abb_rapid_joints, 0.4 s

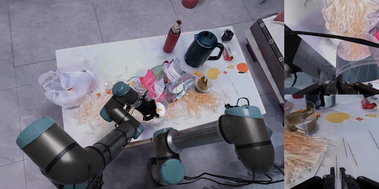R joints -1 -58 117 -140 -46 78, 311 -722 15, 70 10 -70, 13 -99 -1, 13. L joints 39 -74 125 -160 -131 62, 298 -216 148, -35 -62 -71, 87 -50 1, 4. Camera 83 0 1236, 30 -14 -94, -18 -98 9
T_ROB_R: MoveAbsJ [-1.2,-57.7,116.8,-140.1,-45.6,77.7], vmax, fine, tool0;
T_ROB_R: g_MoveTo 12.8;
T_ROB_L: MoveAbsJ [38.8,-74.1,124.8,-160.5,-131.3,61.5], vmax, fine, tool0;
T_ROB_L: g_MoveTo 4.0;

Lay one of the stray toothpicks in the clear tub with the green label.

T_ROB_R: MoveAbsJ [-1.2,-57.6,116.8,-140.2,-45.5,77.7], vmax, fine, tool0;
T_ROB_R: g_MoveTo 0.0;
T_ROB_L: g_MoveTo 0.2;
